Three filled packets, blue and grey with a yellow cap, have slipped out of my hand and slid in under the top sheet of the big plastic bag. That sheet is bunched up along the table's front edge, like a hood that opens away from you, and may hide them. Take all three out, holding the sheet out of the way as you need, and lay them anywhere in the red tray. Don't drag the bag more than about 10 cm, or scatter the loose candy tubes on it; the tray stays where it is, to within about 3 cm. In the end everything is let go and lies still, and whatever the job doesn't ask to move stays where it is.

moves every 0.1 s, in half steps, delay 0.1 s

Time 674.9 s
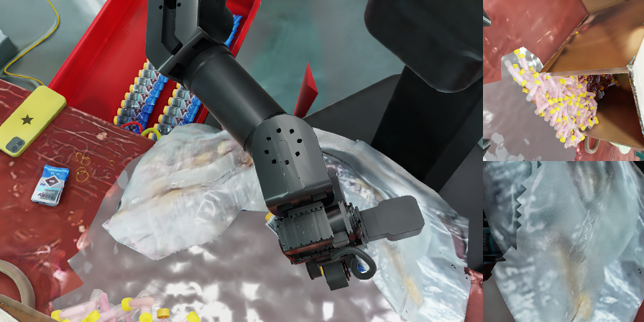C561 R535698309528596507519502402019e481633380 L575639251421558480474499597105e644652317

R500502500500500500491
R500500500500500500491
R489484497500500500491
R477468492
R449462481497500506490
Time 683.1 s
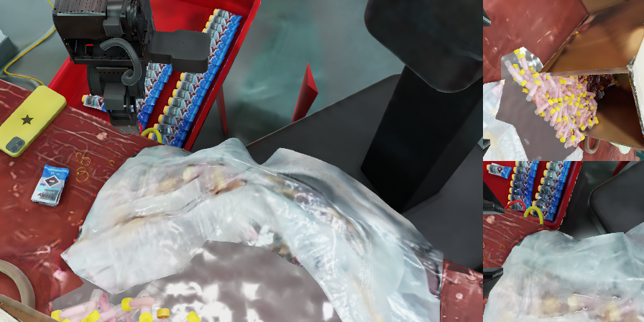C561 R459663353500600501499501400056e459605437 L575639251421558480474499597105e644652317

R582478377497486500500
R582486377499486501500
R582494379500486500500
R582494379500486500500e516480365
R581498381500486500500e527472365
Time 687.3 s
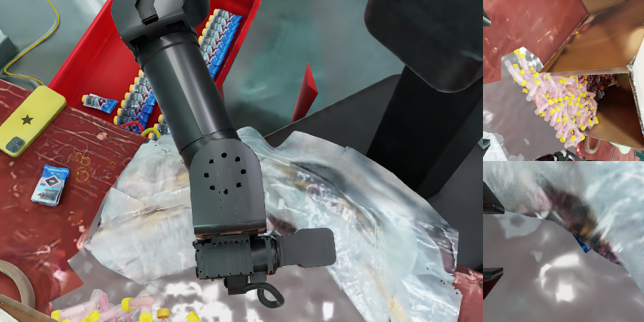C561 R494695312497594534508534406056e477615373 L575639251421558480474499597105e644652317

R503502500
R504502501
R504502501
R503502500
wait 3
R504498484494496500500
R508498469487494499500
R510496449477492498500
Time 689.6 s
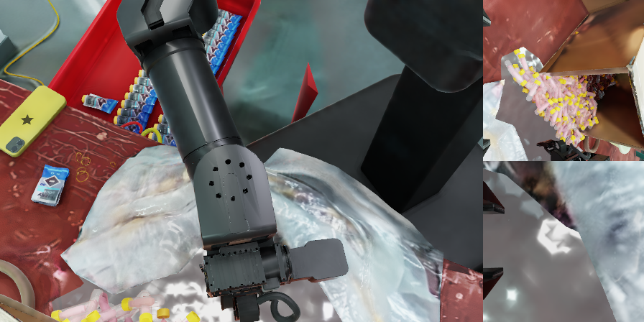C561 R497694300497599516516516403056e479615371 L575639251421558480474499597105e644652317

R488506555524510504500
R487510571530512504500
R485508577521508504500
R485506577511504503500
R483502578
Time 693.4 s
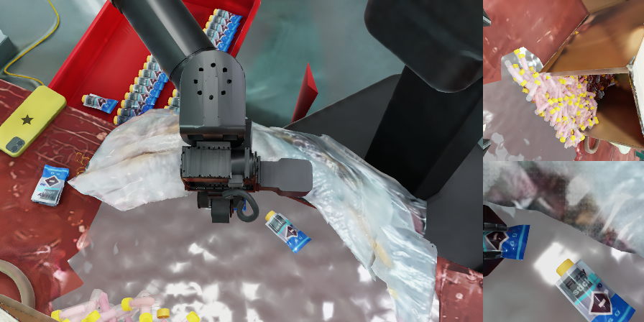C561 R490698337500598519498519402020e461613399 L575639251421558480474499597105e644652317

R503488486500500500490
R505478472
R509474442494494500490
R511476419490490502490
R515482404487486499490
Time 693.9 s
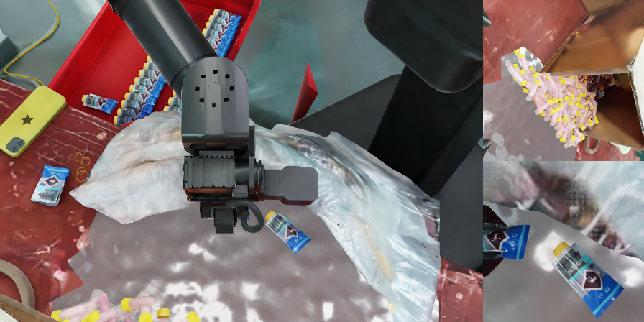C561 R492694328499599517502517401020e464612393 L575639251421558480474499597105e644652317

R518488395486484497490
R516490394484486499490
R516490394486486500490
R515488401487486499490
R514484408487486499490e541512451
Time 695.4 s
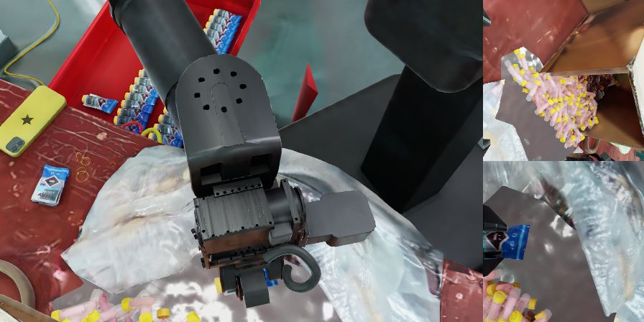C561 R498660292500600501521501402020e472600373 L575639251421558480474499597105e644652317

R497496500
R497496500
hold
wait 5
R490500519500502500490
R480500536500504500490
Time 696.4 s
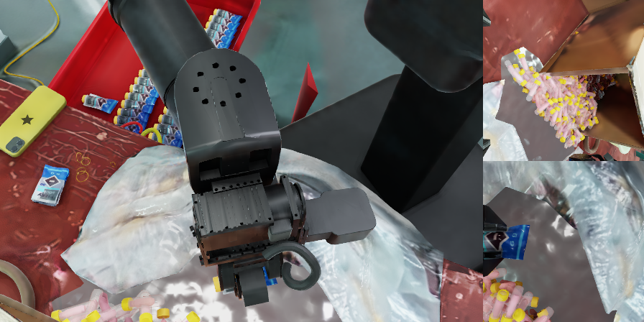C561 R498659294500600500521501402020e470600377 L575639251421558480474499597105e644652317

R460502567500506500490
R451502592500508500490
R439502613500510500490e441482613
R435502626500512500490e447478630
R426500632501512501490
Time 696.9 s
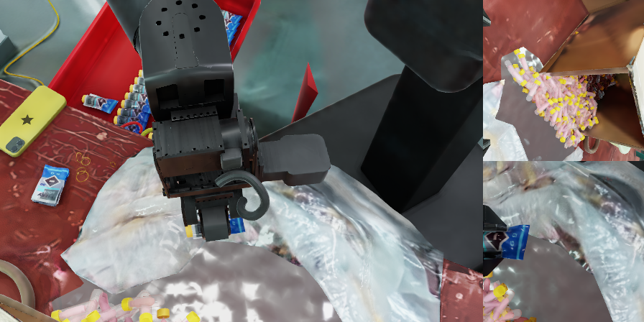C561 R484659317500600500513500401020e460598398 L575639251421558480474499597105e644652317

R429502632500512500490
R429502632500512500490
R431504633500512500490
R431510630500512500490
R431514630500512500490
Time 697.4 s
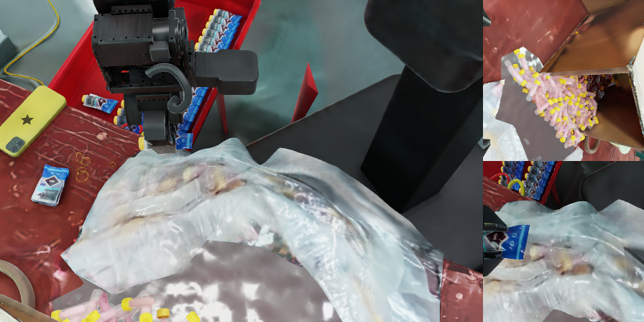C561 R466659349500600500503500400020e457596433 L575639251421558480474499597105e644652317

R431526630501514499490
R431536630501514499490
R433550627503514500490
R435560626503516500490
R439572621501516499490
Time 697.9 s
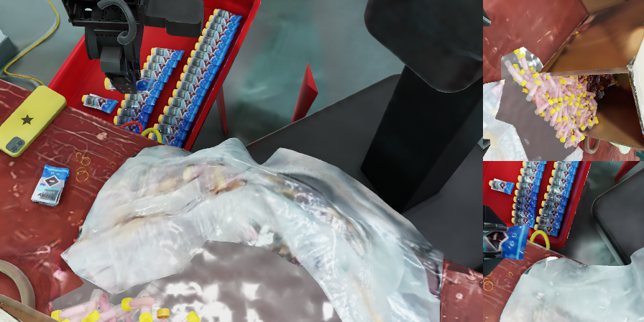C561 R449667380499600499492499400020e466595460 L575639251421558480474499597105e644652317

R440580620501516499490
R444592616503514497490
R447598613504514498490
R450602610504516498490
R451604608503514497490
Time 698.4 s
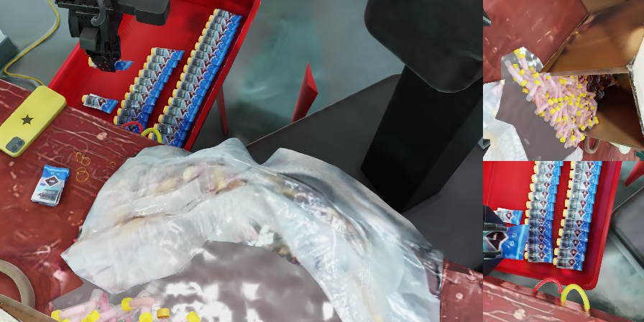C561 R434689406499600499480498402020e473597470 L575639251421558480474499597105e644652317

R450604610504514498490
R450604610504514498490
R454608606504512498490
R455612604506512497490
R469620581506510497490e476568447
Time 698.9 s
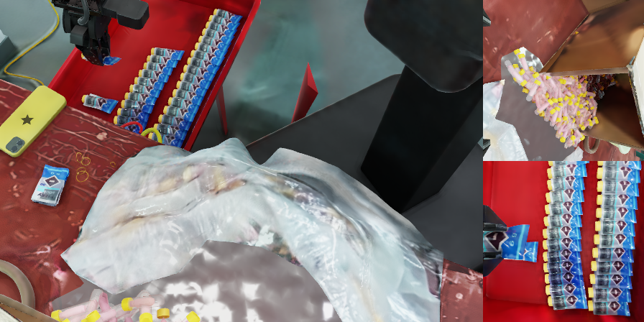C561 R420714430499600498470498405020e471604465 L575639251421558480474499597105e644652317

R480626561506508497490e480586437
R499612533
R506592520
R504566510
R506552508
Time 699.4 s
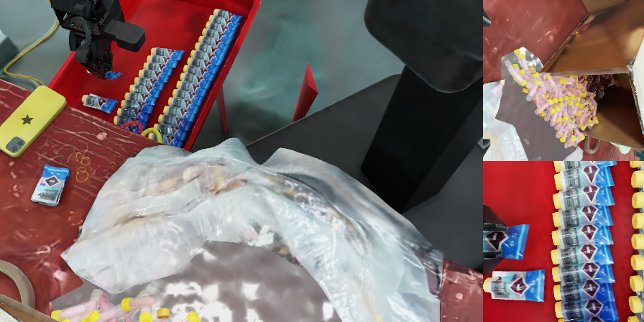C561 R417737437500600499466499406020e467619452 L575639251421558480474499597105e644652317

R504528510
R506512506
R503504503
R503504503
R503504503
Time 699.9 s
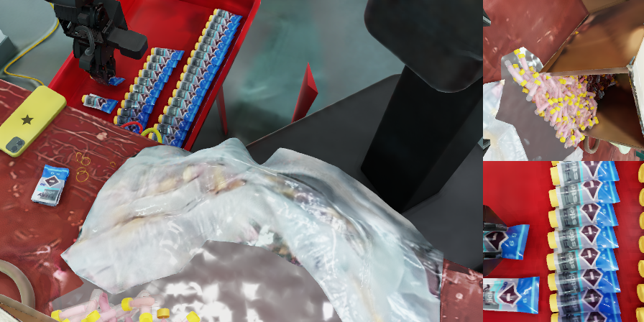C561 R417740438500600500466500406020e467623448 L575639251421558480474499597105e644652317

R504504501
R504502501
hold
hold
hold
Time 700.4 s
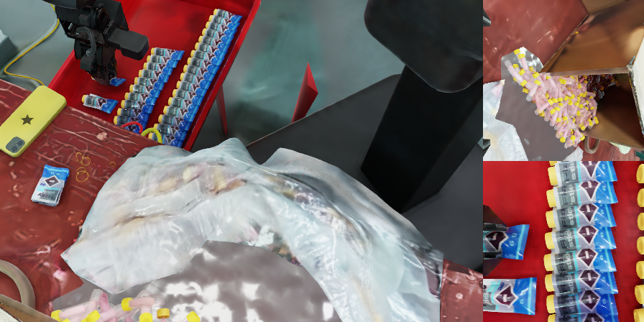C561 R418741437501600500467500406020e467623448 L575639251421558480474499597105e644652317

hold
R499500501500500500538
R499498501500500500538
R500498500500500500529
R500498497500500500510
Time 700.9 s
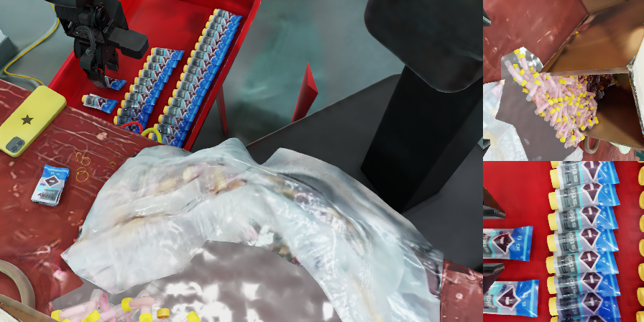C561 R418741438501600500467500406055e467622449 L575639251421558480474499597105e644652317

R499478499
R499460499
R500422489497498503500
R504394476
R516378446
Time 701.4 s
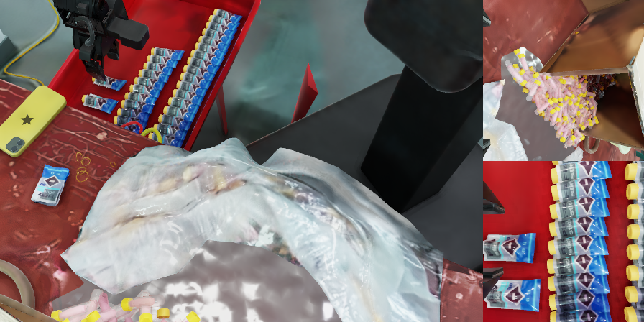C561 R420728439501600503467503406056e469613458 L575639251421558480474499597105e644652317

R529376420494498500500
R545384396494496500500
R546390392494496503500
R551396389496494502500
R552396391496496502500
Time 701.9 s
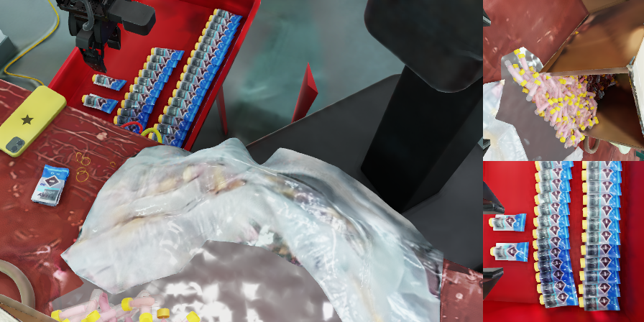C561 R430701418501600503468503405056e474600470 L575639251421558480474499597105e644652317

R552396391496496502500
R553394393496496502500
R554400389496496502500
R556406384496496502500
R560418377496494502500
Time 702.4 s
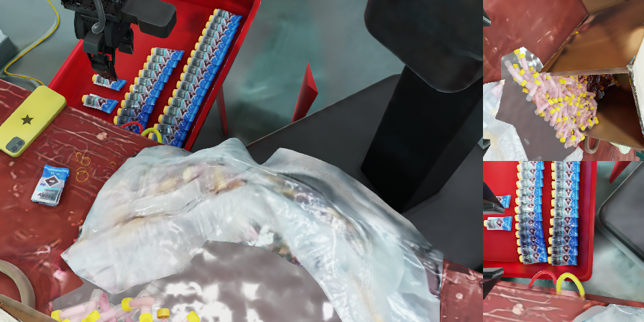C561 R444677393501600502469503405056e471598466 L575639251421558480474499597105e644652317

R561424376496494502500
R565436371496494502500e453538416
R567444367496496502500e453544396
R575464364
R574472366
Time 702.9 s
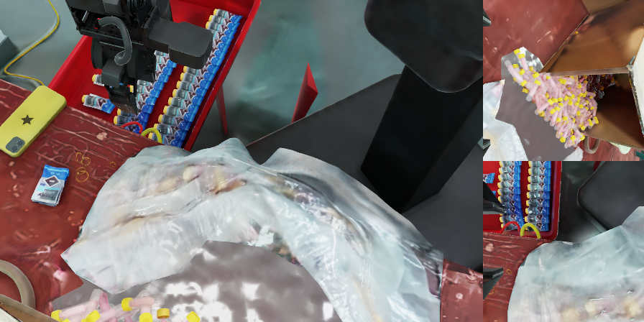C561 R460663362500600501470501405056e462604445 L575639251421558480474499597105e644652317

R572480364499494501500
R572488364499494501500
R574492366e495488346
R572492367e508474347
R567492367
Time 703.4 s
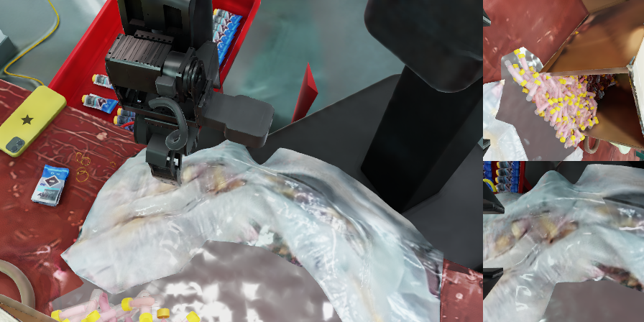C561 R478660329501600500472500404056e459607409 L575639251421558480474499597105e644652317

R567494367500496500500
R567512376
R563530383503502500500e561488379
R549566411506506497500e562502401
R531588433507508498500
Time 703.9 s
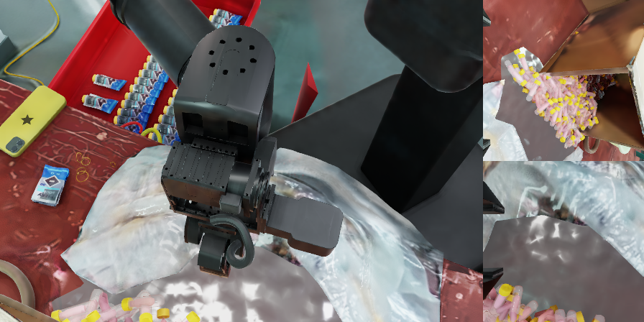C561 R494666299502600501472501404056e470608379 L575639251421558480474499597105e644652317

R516616466510510496500
R515632487511510494500
R513612512514514491500
R519586529513516490500
R516544521505510491500
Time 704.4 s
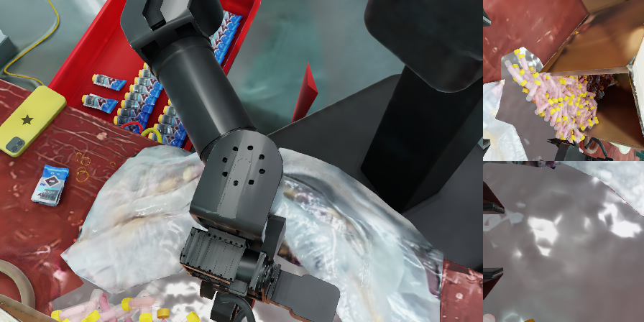C561 R497692297507599509462511408056e480618371 L575639251421558480474499597105e644652317

R510514507
hold
hold
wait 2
R509500514506502500500
R519502529511504500500
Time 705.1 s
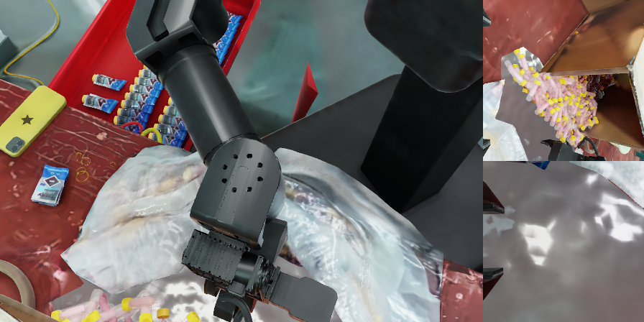C561 R499694299509599511460514409056e481622372 L575639251421558480474499597105e644652317

R533506546514508500500
R541506559517510500500
R545506566515512495500
R545506566513516495500
R544506567511518494500
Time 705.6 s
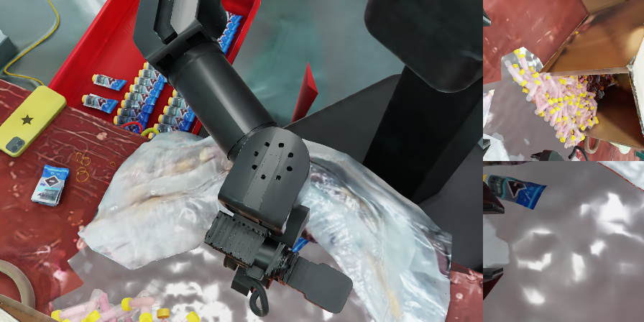C561 R507695312513597522450525417056e480623374 L575639251421558480474499597105e644652317

R545506566508516494500
R535504553507512496500e490506516
R531502540506508494500e493500510
R513500521
R503500506
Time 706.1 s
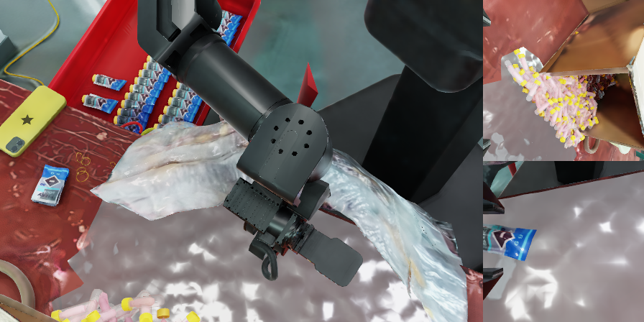C561 R515695323519595525443531424056e478625377 L575639251421558480474499597105e644652317

hold
hold
hold
R501504501494506506500
R501508499489514512500
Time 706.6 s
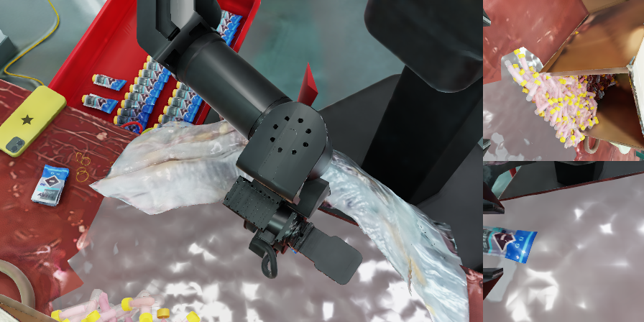C561 R515696323517596523441529424056e479627378 L575639251421558480474499597105e644652317

R507510501486514512500
R507510501486512512500
R507506504493506504500
R510510510e520540517
R506510508
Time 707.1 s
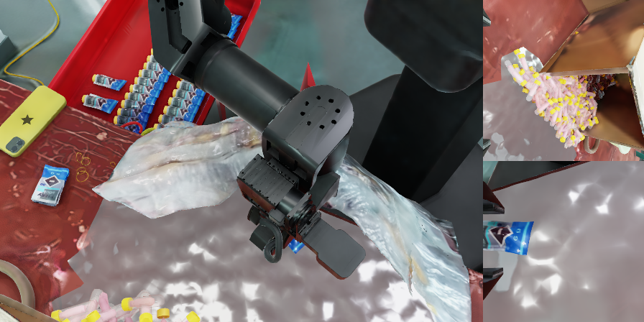C561 R515697323512598513433518428056e481633381 L575639251421558480474499597105e644652317

R501504501
R500500500
hold
hold
R500500500500500500460
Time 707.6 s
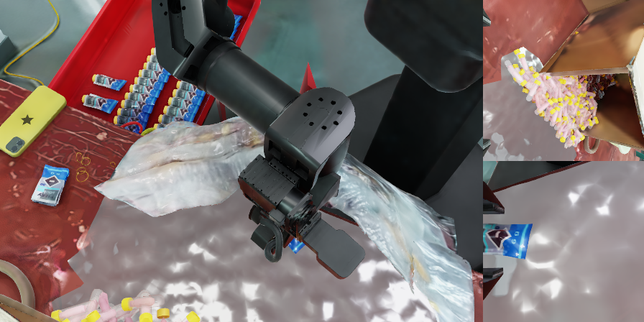C561 R515697323512598514433518428056e482635382 L575639251421558480474499597105e644652317

R500500500500500500460
R500502500500500500464
R500502500500500500483
R500502500500500500491
R500500500500500500491
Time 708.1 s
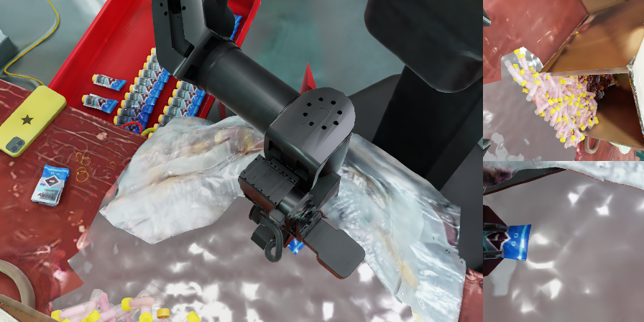C561 R515697323512598514433518428019e482635381 L575639251421558480474499597105e644652317

R493488487499498501491
R484474473
R466472448494478503490
R453476430490462504490
R446484423487454505490e480454483
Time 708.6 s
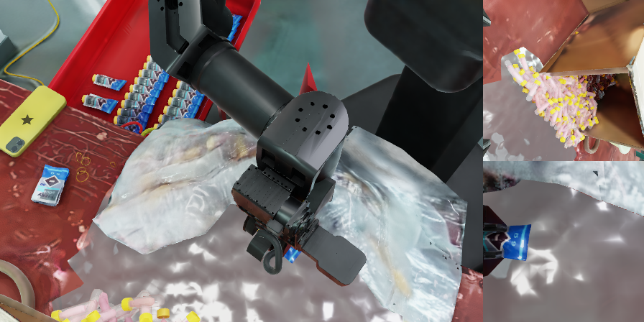C561 R510694315508599512445515418019e481631379 L575639251421558480474499597105e644652317

R446486423486452506490e478448482
R442482422485452507490
R443488426487452507490
R453472439489462506490
R462454450490470504490
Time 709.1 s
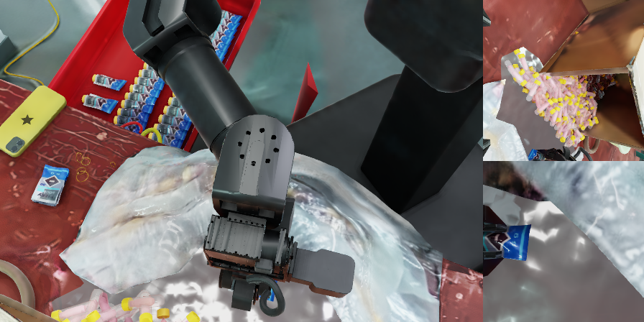C561 R498691297501600503484503401019e477621376 L575639251421558480474499597105e644652317

R480416469494484503490
R490388485
R497376489
R494378492e479422496
R497406494e482426496
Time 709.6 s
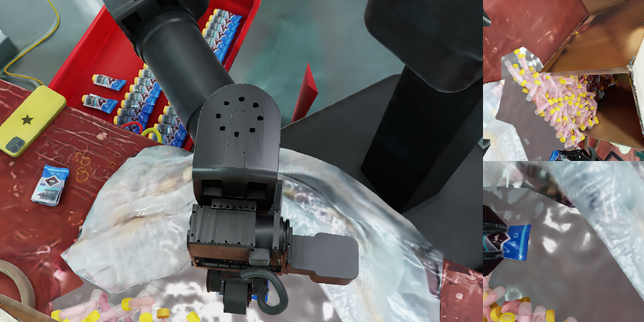C561 R497667294502600502491502400019e474611374 L575639251421558480474499597105e644652317

R491430495
R493470499
R496490499
hold
hold
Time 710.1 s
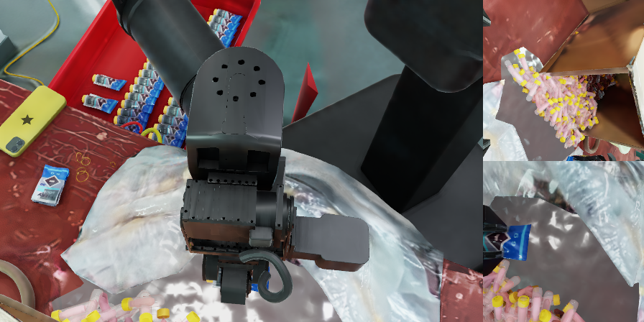C561 R496659293500600501491501400019e471602376 L575639251421558480474499597105e644652317

hold
R490498519
R484498537
R467498569500502500490
R459500591500504500490e447478585
R447500613e440474609
R439498627500504503490
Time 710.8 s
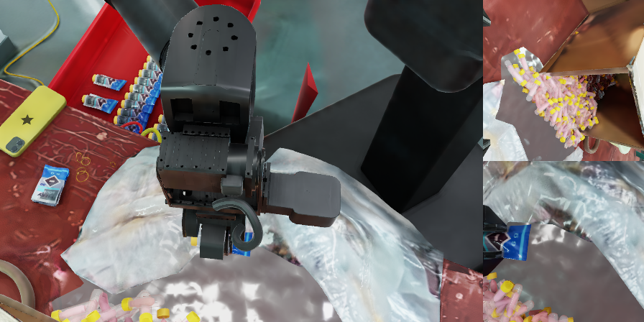C561 R488659311500600501489501401019e463601391 L575639251421558480474499597105e644652317

R439500633500506500490
R440502634
R442502633500504500490
R442502633500506500490e499480649
R442502633500506500490e513480648
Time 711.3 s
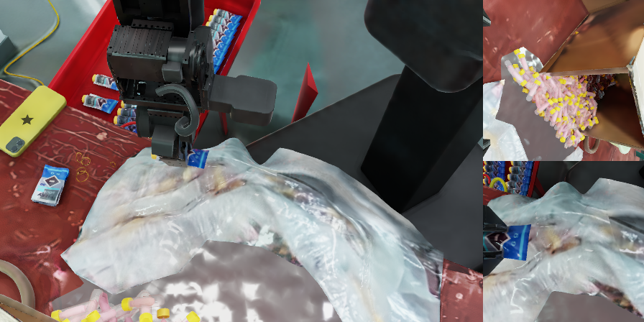C561 R472659344500600500485500401019e457598426 L575639251421558480474499597105e644652317

R438502634501506501490
R439512633500506500490
R440520631500508500490
R442532633501508499490
R445542630501508499490
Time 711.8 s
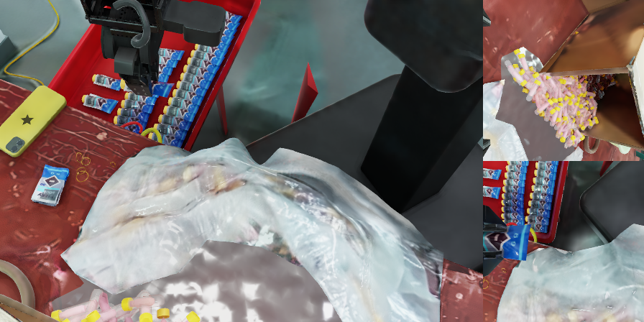C561 R457662376500600500482500402019e466595459 L575639251421558480474499597105e644652317

R443554628503508500490
R446562626503508500490
R447574621501510499490
R450582618501510499490
R454590617504508498490
